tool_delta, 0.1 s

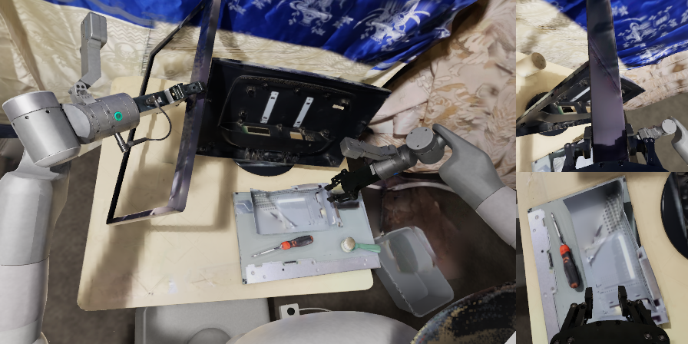R 442 702 302, -49 85 -20, 2 24 97, 31. L 25 487 377, 71 30 64, 47 -88 -11, 40. Camera 871, 28 87 41, 95 -31 0

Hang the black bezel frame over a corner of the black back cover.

R500500500500500500501 L518515517486494490460
